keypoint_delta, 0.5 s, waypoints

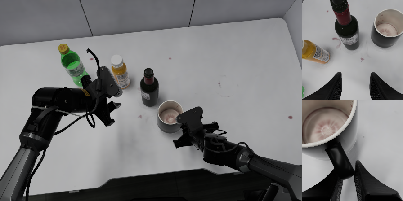R 107 876 223, -19 87 46, 91 -3 42, 14. L -119 718 267, 42 85 32, 50 8 -86, 35. Camera 968, -2 94 35, 100 2 0

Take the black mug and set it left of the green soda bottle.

R408416507476497479443498478 L500500500498500504502500496
